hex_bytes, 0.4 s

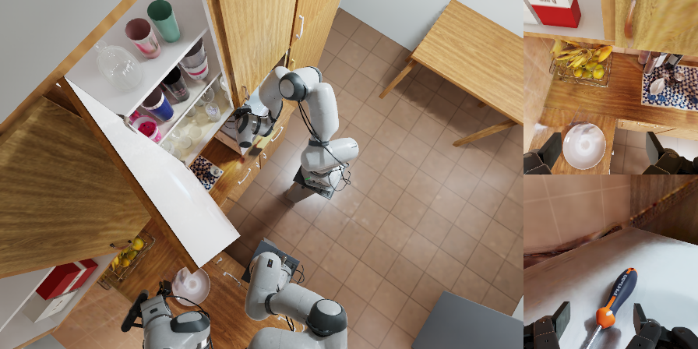R -145 1431 712, -16 41 90, 99 7 15, 70. L -404 1005 -276, -45 87 22, 47 1 88, 89. Camera 1785, 0 98 18, 100 0 0

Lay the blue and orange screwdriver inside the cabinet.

82183586F800800800380800800800800800800000
